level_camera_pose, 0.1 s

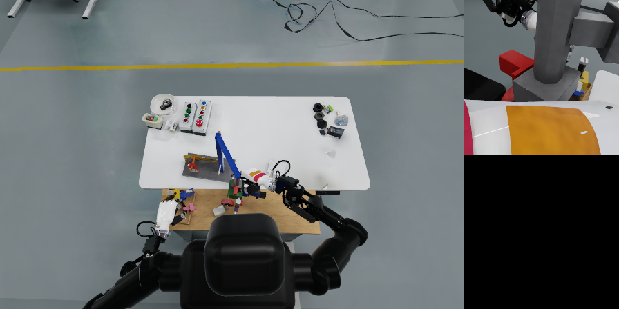R 13 1016 346, -85 37 -38, -45 -13 88, 20, tips -70 114 181, -80 164 200, -69 120 144, -87 119 134, -108 124 126. L -215 1125 281, 73 61 30, -30 -11 95, 14, tips -1 146 169, 5 186 182, 17 144 132, 32 153 122, 53 161 116. Camera 1237, 0 90 44, 100 1 0
R503754336415537462455487588020t500500500i500500500m500500500r500500500l500500500 L446781320573561530470489595014t500500500i500500500m500500500r500500500l500500500

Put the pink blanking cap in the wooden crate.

R503754336415537462455487588004 L444784319571563530469491594000t500499500i500501500
